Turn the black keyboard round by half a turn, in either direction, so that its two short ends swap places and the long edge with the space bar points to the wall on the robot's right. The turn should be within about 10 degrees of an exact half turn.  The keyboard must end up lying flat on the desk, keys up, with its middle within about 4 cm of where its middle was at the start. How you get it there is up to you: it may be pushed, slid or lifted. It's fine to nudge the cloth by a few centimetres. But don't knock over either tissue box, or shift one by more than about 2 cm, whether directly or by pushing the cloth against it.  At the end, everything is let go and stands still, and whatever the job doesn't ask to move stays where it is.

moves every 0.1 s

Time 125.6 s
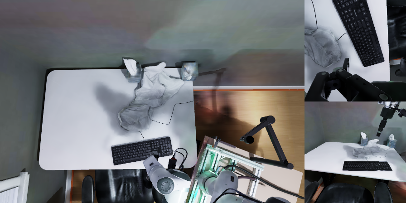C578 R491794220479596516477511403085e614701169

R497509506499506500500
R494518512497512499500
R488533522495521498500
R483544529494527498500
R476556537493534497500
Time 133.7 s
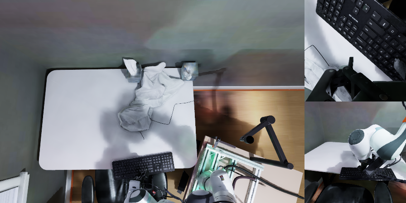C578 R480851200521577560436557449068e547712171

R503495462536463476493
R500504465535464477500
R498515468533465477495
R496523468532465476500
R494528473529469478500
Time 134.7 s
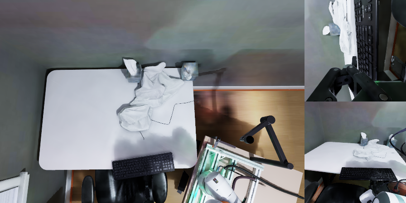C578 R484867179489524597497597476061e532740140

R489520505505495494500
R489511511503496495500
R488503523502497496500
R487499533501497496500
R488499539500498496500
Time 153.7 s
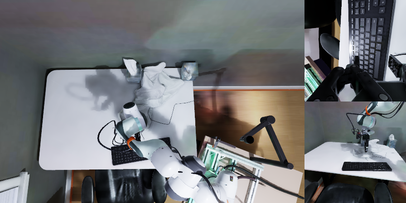C578 R474843251510581442488559580053e534731209

done
